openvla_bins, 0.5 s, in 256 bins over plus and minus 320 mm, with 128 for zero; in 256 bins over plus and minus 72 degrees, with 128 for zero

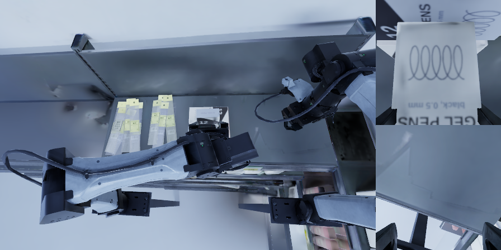R 333 -12 562, 10 39 92, 92 -39 7, 72. L 61 -1 565, 6 -47 88, -100 4 9, 58. Camera 710, -10 -39 -92

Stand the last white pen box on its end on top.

128 128 128 128 128 128 191 128 128 128 128 127 128 254
